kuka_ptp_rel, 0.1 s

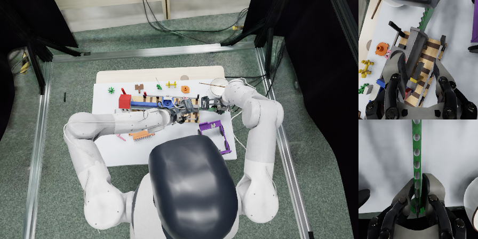R joints 21 -83 -90 -74 1 -38 -7, 482 -218 28, 2 26 -97, 99 -11 -1, 9. L joints 2 -65 32 -98 20 9 -8, 449 -51 108, 39 -67 -63, -92 -29 -27, 43. Camera 9 16 1235, 33 -2 -94, -5 -100 0

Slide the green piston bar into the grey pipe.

R: PTP_REL {A1 -0.02, A2 -0.31, A3 0.15, A4 -0.12, A5 0.44, A6 0.13, A7 0.27}
R: GRIP(0.0)
L: GRIP(43.6)
